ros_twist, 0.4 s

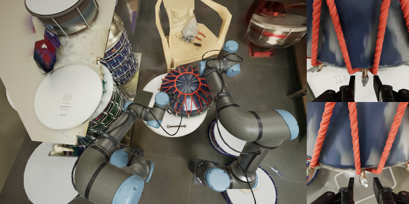R 702 -246 548, -5 10 -99, 77 64 2, 34. L 391 57 542, 13 -6 -99, -63 -78 -3, 33. Camera 108 15 1541, 30 13 -94, 17 -98 -8

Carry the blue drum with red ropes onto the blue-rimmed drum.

right_twist: {linear: {x: -0.002, y: 0.001, z: -0.012}, angular: {x: 0.00, y: 0.00, z: 0.00}}
right_gripper: {position: 0.034}
left_twist: {linear: {x: 0.000, y: -0.001, z: -0.013}, angular: {x: 0.00, y: 0.00, z: 0.00}}
left_gripper: {position: 0.034}
